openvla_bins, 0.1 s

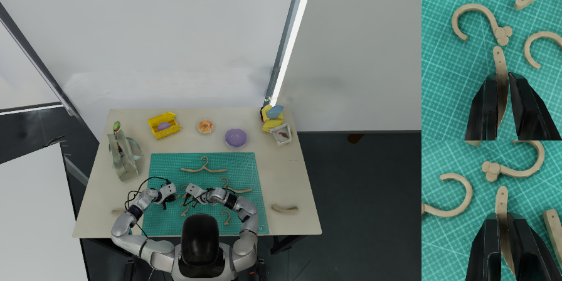R -82 288 1176, -51 23 83, 46 -74 49, 9. L -187 288 1175, 55 26 79, 37 78 -51, 11. Camera 1179, 0 -55 -84

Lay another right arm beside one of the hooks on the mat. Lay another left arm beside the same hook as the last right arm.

126 129 131 128 128 128 0 129 130 131 127 129 129 0
